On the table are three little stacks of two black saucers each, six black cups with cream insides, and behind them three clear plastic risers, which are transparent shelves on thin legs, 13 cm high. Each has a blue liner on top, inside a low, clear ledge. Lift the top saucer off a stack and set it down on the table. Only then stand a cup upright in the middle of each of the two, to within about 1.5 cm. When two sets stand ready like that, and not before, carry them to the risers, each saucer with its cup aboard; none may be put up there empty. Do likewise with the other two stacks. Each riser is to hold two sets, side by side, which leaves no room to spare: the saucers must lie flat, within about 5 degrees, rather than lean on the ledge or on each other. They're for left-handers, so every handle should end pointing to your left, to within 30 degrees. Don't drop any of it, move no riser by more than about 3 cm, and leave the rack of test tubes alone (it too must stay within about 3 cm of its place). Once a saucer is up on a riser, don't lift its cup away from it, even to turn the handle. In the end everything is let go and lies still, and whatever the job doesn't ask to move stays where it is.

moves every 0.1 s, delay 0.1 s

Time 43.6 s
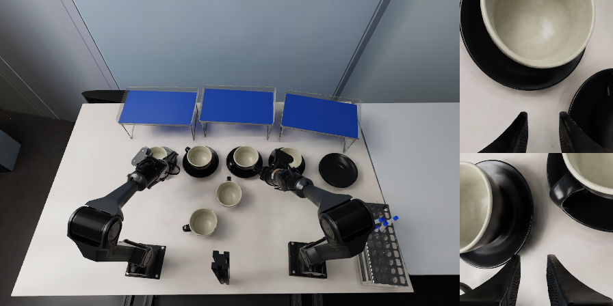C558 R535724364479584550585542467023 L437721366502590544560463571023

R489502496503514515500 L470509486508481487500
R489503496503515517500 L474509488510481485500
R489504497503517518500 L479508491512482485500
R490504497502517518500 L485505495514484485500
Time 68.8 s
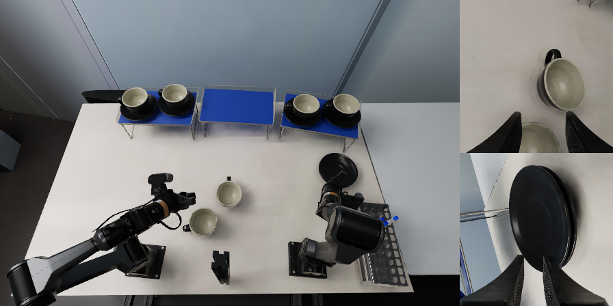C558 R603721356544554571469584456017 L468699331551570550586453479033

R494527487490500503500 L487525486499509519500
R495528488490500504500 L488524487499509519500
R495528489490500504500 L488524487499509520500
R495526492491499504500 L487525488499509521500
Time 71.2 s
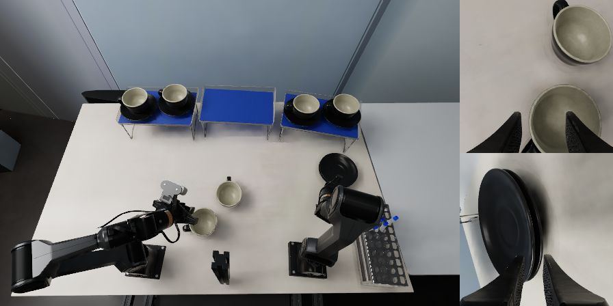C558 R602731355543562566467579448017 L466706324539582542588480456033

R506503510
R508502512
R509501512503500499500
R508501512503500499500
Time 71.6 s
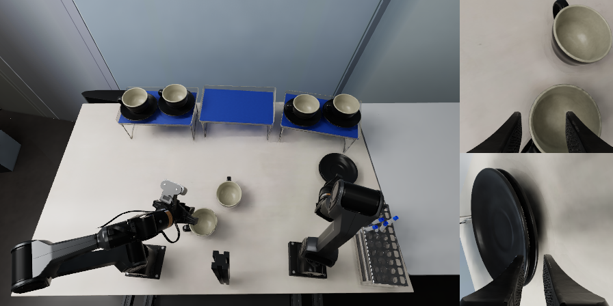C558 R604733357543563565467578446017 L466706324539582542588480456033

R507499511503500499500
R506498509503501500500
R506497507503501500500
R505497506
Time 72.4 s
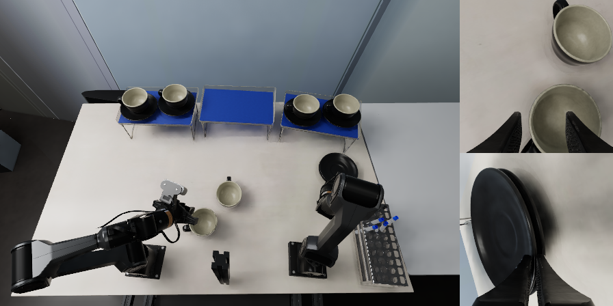C558 R605734359543561566468579448005 L466706324539582542588480456033

R502497503
R502497503
R502486503502500499497
R502475503504499498497
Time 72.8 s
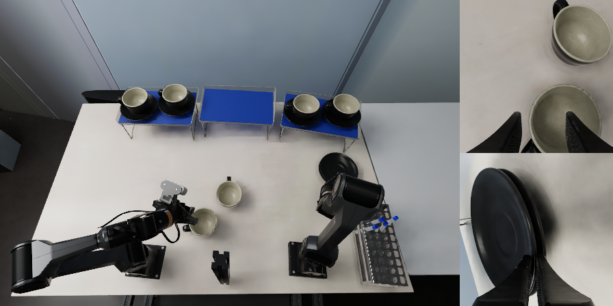C558 R605734359542562566467578447005 L466706324539582542588480456033

R502465503505498497497
R503457505506498495497
R503467506505498495497
R503478506504499496497
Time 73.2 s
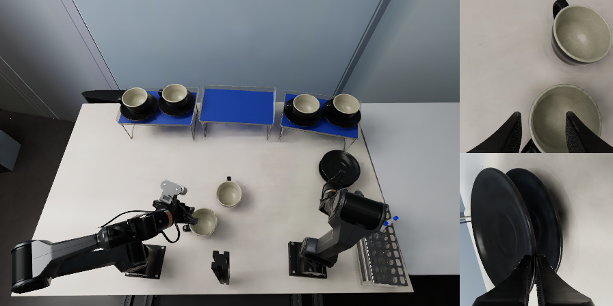C558 R605726359541561568469579448005 L466706324539582542588480456033

R504486505504500497497
R505488505505500497497
R505487506505500497497
R505487506505501497497
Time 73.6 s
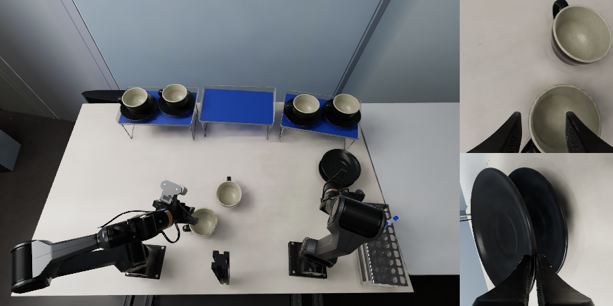C558 R605725358541561568468579448005 L466706324540582542588480456033

R504488506505500497497
R503491506504500497497
R502494504
R501497502
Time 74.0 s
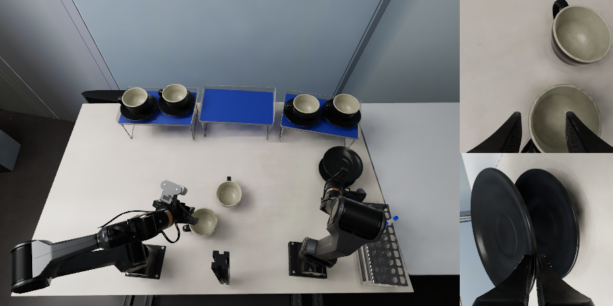C558 R606723360543557570470582451005 L466706324540582542588480456033

hold
hold
hold
R484499500499495501497 L500504499499500502500
R469498499498489501497 L500508499498500504500
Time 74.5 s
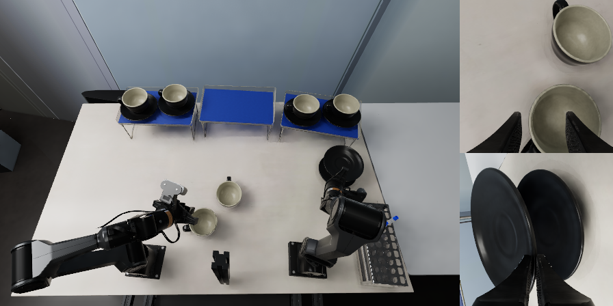C558 R605722360543556571471583452005 L466706324540582542588480456033

R472501498497490501497 L500507500498499504500
R468506495495489502497 L500509500498499504500
R462506495495486502497 L500509500498499504500
R464505495496487501497 L500508500498499504500
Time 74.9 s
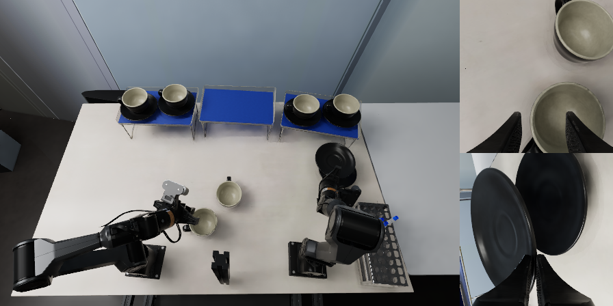C558 R595720361533557575477582448005 L466708324537584540588482457033

R462506495496486501497 L500509500498500505500
R459506495495484501497 L499510500498500505500
R466506495495487501497 L499508499498500504500
R463506495495486501497 L500509499498500504500
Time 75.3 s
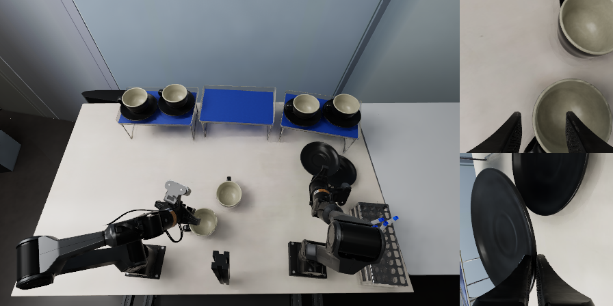C558 R583719361520558579486581444005 L466710324533586539589485457033

R459506496495484501497 L500510499498500505500
R467506495495487500497 L499509500498500505500
R466507496495486500497 L499509500498499505500
R462506497495484500497 L499509500498499505500
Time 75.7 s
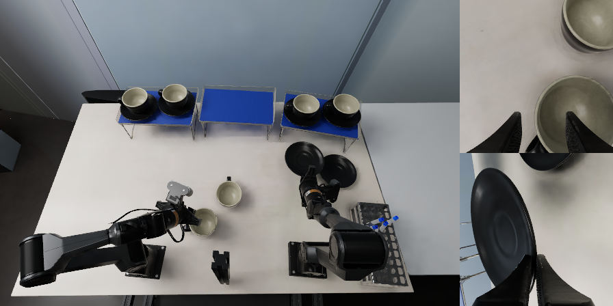C558 R572720360508560580495580440005 L466713324530588537589488457033

R468505498496487500497 L500508500498499504500
R465505500496486500497 L500508500498500504500
R461504501497485500497 L500508500498500505500
R468505501497488500497 L500507500499500504500
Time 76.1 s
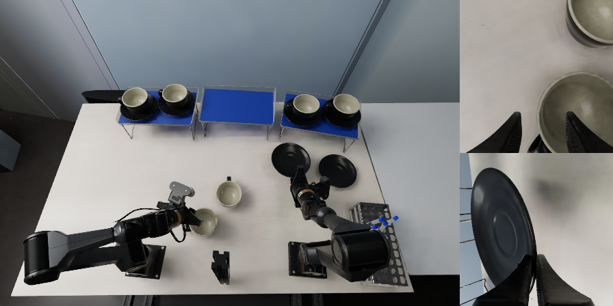C558 R560719360494561579506579439005 L466715324526590536590491457033

R466508501496487499497 L500507500499500504500
R463511501495486499497 L500508500498499505500
R468510501495488499497 L500507501499499505500
R467513501496488499497 L500507501499499505500
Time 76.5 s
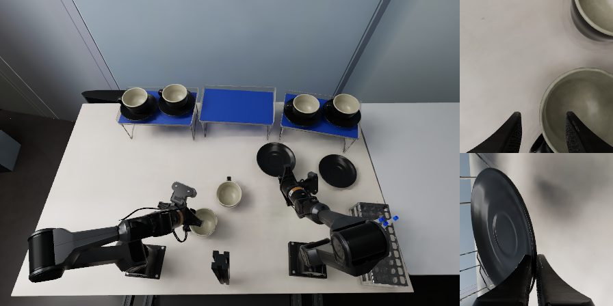C558 R548720361483562576516578440005 L466718324522592534590494458033

R464516502496487499497 L501507501499500504500
R469515501496489499497 L501505501499500504500
R469518502497490499497 L501506501499500504500
R469523503497490499497 L501507501499500505500
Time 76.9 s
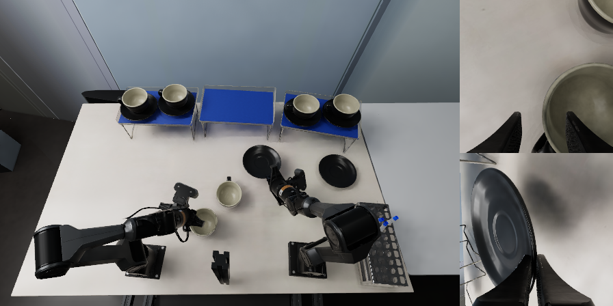C558 R538724362474565572524576440005 L465721324517593532591498458033

R476525502497492499497 L502505501499500504500
R483525501496494499497 L502502501
R491520500497497499497 L502499502
R496517499496498499497 L502499501
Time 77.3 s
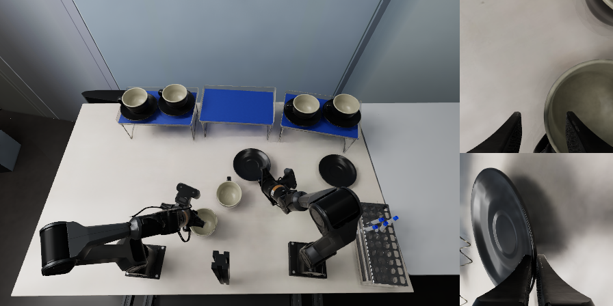C558 R531732363470567568530574440005 L465722324514594530591500458033

R499512498497498499497 L502499501
R500509498496499499497
R502507498497500499497
R503507498497501499497
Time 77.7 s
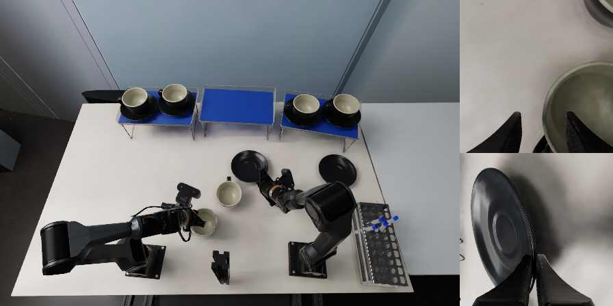C558 R530733363468568567532574440005 L466722324514594530591500458033

R504508496496501499497
R504508496496501499497
R504508497496501499522
R504507497497501499522
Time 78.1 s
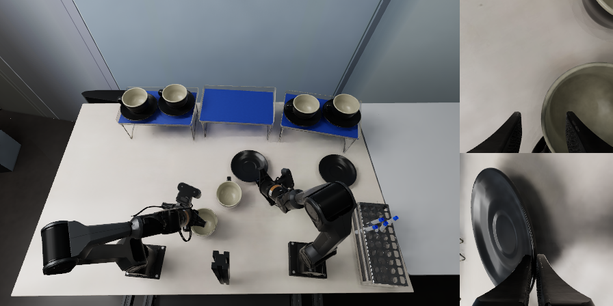C558 R530733363468568567531574440010 L466722324514594530591500458033

R505508495496500498515
R505509494496500498500
R504509494496500498500
R503508494496500498500
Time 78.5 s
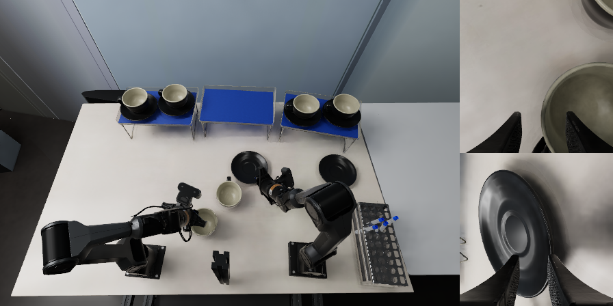C558 R530733364468568567531574440025 L466722324514594531591500458033

R503507495497500499500
R503503494
R503499493
R500490486499498499500
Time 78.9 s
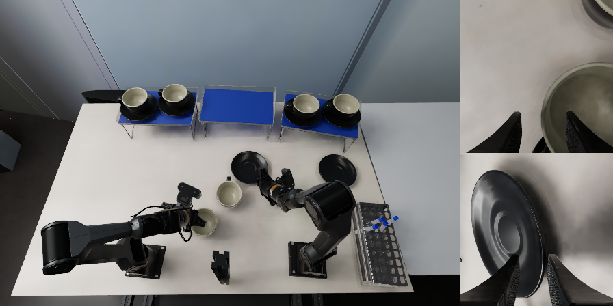C558 R531734362469570565532572438025 L466722324514594531591500458033

R497481480500495499500
R486477475500489497509
R477477472499484495509
R481485479499487495505
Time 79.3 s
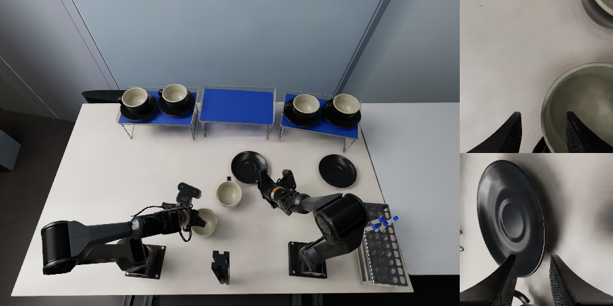C558 R528728356465571562538571440033 L466722324514594531591500458034

R482488483498486493500
R479487485498484491500
R479487487496484487500
R482489488495484485500
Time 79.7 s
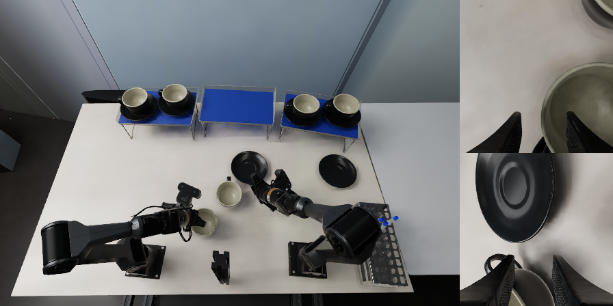C558 R522725350463576553555564446034 L466722324514594531591500458034

R486492490495485483500
R487493490495485481500
R488494490495485480500
R489496490495486479500
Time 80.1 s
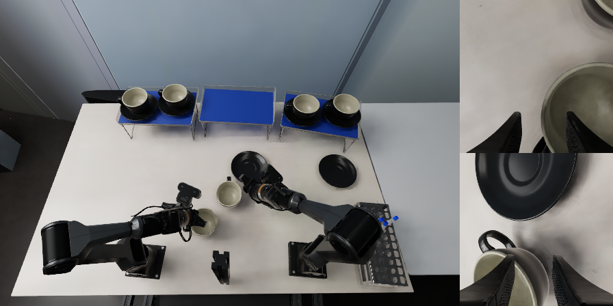C558 R518722348472586543574548453034 L466722324514594531591500458034

R491497490495487478500
R492498491495487478500
R495498494497491484500
R495499494497492486500
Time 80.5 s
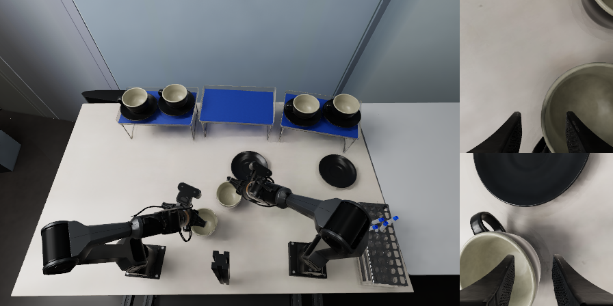C558 R515721345486592536588528462034 L466722324514594531591500458034

R495499494498492485500
R494498494498492485500
R495500494498491482500
R495502494498491480500
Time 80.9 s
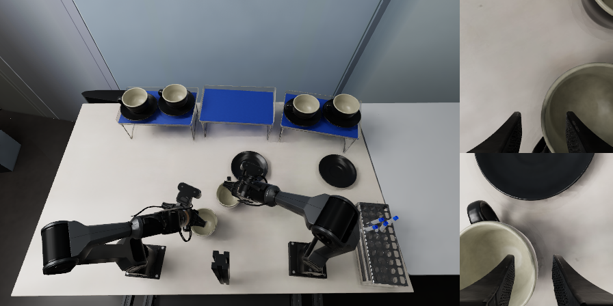C558 R513721344498594534594513468034 L466722324514594531591500458034

R497502495498493484500
R499500496499496491500
R500499498500498496500
hold
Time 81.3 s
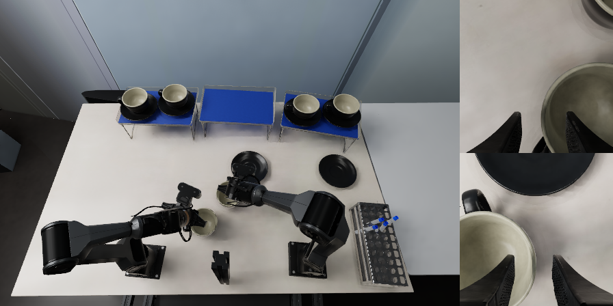C558 R512722343509594532596501473034 L466722324514594531591500458034

R499499499
R499499498
hold
hold
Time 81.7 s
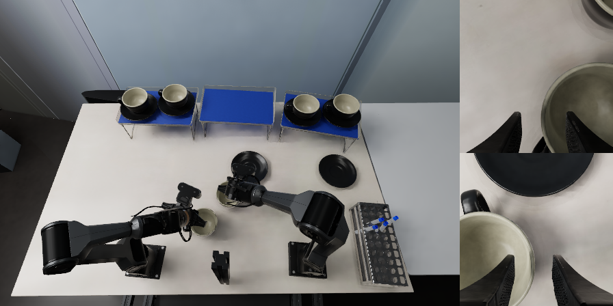C558 R512722343509594533596500474034 L466722324514594531591500458034

hold
hold
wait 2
R499509501 L500510500
R498518501 L501519500
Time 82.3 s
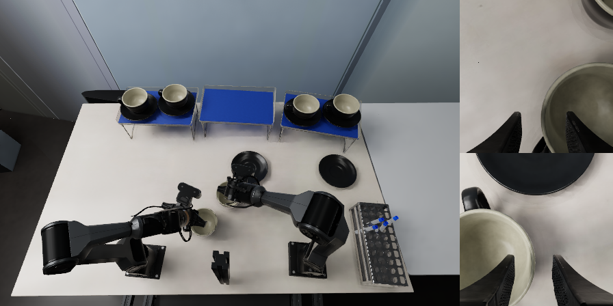C558 R512722343510594533597499474034 L466722324514594531591501458034

R498522501 L500523500
R498521500 L501521499
R499517500 L501516499
R499513499 L501512499
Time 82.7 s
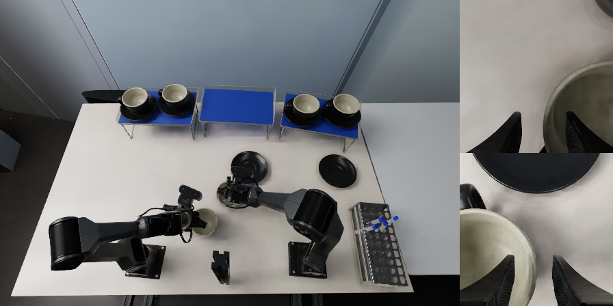C558 R512728343510594533597499474034 L466729324513594531591501459034

R499510499 L500509498
R500508499 L500507498
R500506499499500501467 L499505498500501499466
R500504498499500501467 L499504499500501500466
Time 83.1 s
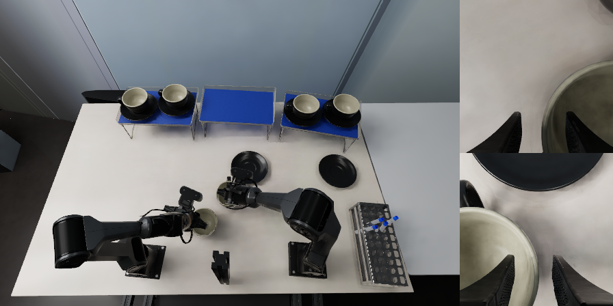C558 R511730343510594533597499474020 L466730324513594531591501459019

R500503498499499501481 L499503498499501500481
R502504498499500500494 L498503498499500500492
R502504498499500500494 L498504498499500500493
R502504498499500500494 L498504498499500500493
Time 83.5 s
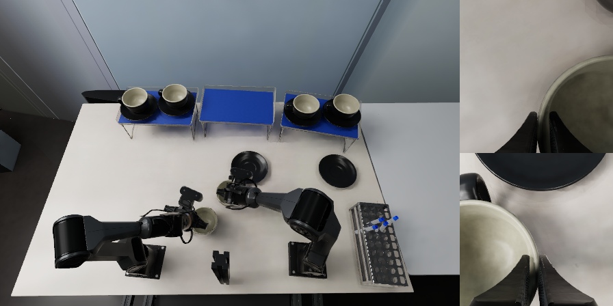C558 R511730343509594533597500474007 L466730324514594532591501458008

R502495498 L498494499
R502485499 L498485499
R501476499 L498476499
R501467500 L500467501
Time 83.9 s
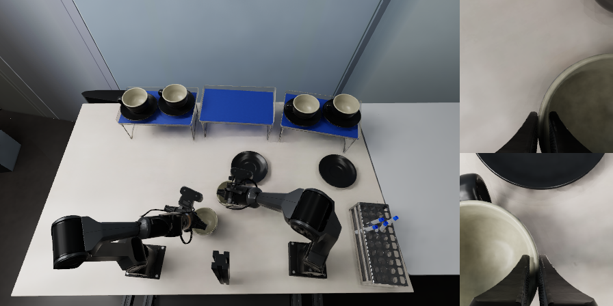C558 R512729342511594531597497475007 L465729323512595530590502457008

R498470503 L504471503501499497493
R495477506503501504494 L507479503502499496493
R494484506503501504494 L507486503502499496493
R495487506503501503494 L507488503502499496493
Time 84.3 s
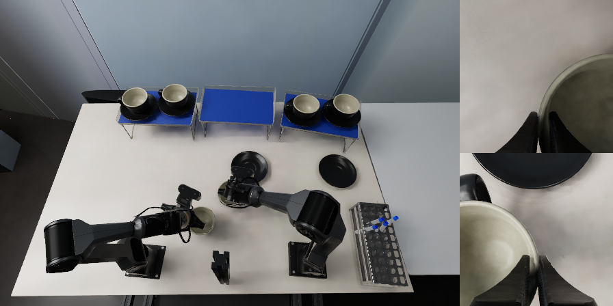C558 R513725341512595530597496476007 L464725323510595529590504457008

R494487506503501503494 L508488503502499495493
R494487506503501504494 L508488503502499495493
R495489505502501503494 L507490503501500496493
R497492503 L504494502
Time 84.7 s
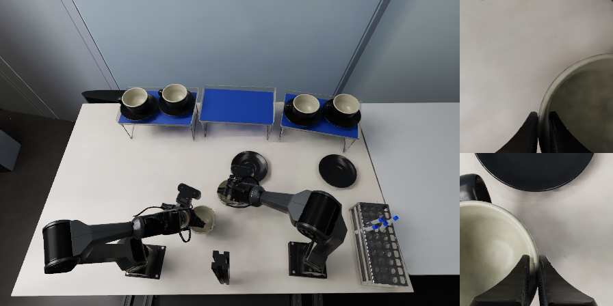C558 R512723342510594532597498475007 L465722324513594531591501458008

R499496502 L502497501
hold
hold
hold
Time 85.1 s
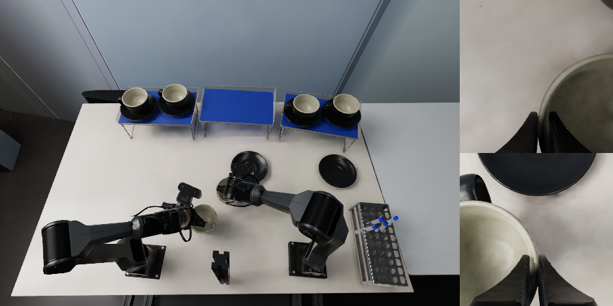C558 R512722343510594532597499475007 L466722324514594531591501458008

hold
hold
hold
R510490503500497500494
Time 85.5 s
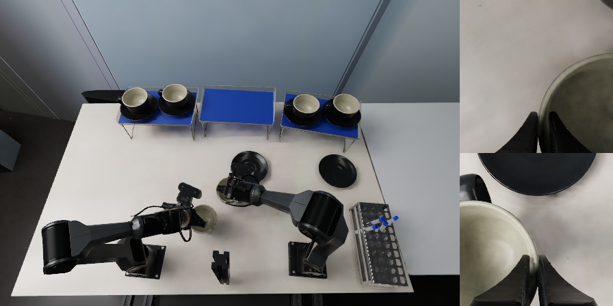C558 R512722343509594532597499474007 L466722324514594530590501457008

R521480507501494500494
R521481506500494499494
R529487506500493498494
R535492506499493498494
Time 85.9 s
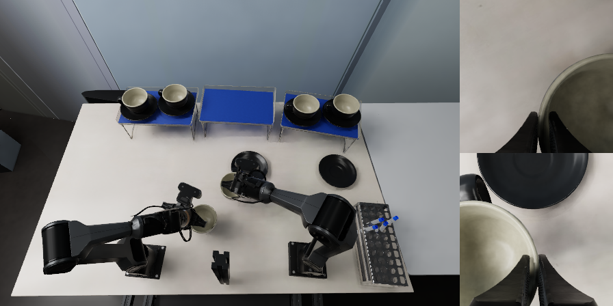C558 R517715346507594534598500479007 L466722324514594530590501457008

R539492508499492499494
R540493510499492499494 L508498510500503500493
R538495511500491500494 L516496519501507500493
R537496511501491500494 L522496525501511500493
